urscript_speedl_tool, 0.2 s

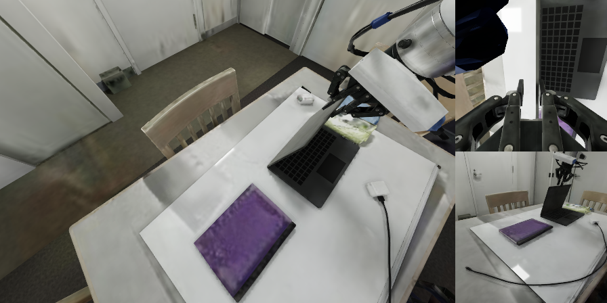R 270 312 281, -16 96 22, 69 27 -67, 25. Camera 544, 0 89 45, 100 0 0

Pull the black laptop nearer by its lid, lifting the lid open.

speedl(in_tool([0.001, -0.100, 0.011, -0.01, 0.01, -0.01]), a=5)
rq_move(127)
